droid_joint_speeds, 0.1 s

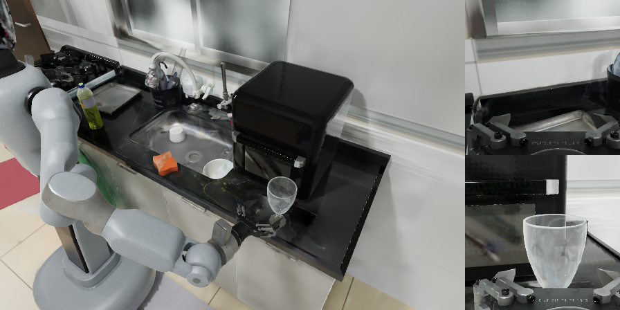R joints 35 -32 -97 55 91 22 -55, 202 -855 239, 97 -17 -18, -18 -98 0, 101. L joints 110 -62 -77 -135 -42 34 24, 418 342 294, 93 -26 -27, -27 -96 -2, 102. Camera -348 -1084 989, 62 41 -67, 54 -84 -1

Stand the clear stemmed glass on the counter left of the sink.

[0.16, 0.21, -0.17, -0.06, 0.01, 0.00, 0.17, 0.00, 0.00, 0.00, 0.00, 0.00, 0.00, 0.00, 0.00, 0.00]
